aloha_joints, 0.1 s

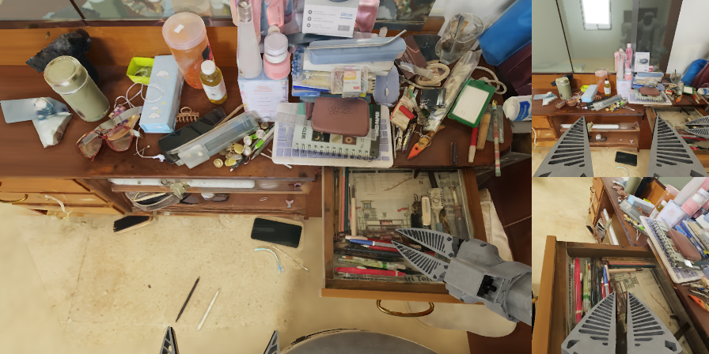R joints -58 9 4 -105 -61 3 68, 522 -37 51, 51 53 -68, 86 -29 42, 16. L joints 128 -4 -8 -164 -6 17 -5, 338 266 269, 93 2 -37, 2 -100 1, 119. Camera 370 192 717, 38 7 -92, 5 -100 -5
[2.229, -0.063, -0.140, -2.857, -0.102, 0.305, -0.082, 0.99, -1.014, 0.163, 0.072, -1.831, -1.063, 0.053, 1.186, 0.14]

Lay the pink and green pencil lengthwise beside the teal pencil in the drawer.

[2.229, -0.063, -0.140, -2.857, -0.102, 0.305, -0.082, 0.99, -1.061, 0.201, 0.003, -1.922, -1.061, -0.202, 1.081, 0.15]
